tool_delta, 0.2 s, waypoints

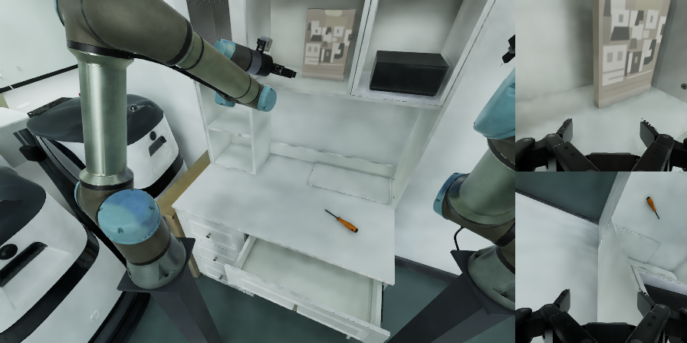R 671 200 644, 2 88 48, -100 -1 5, 88. L 106 310 966, 74 39 55, 60 0 -80, 88. Camera 870, -3 65 76, 100 4 0

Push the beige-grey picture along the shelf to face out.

L493526441502503499500
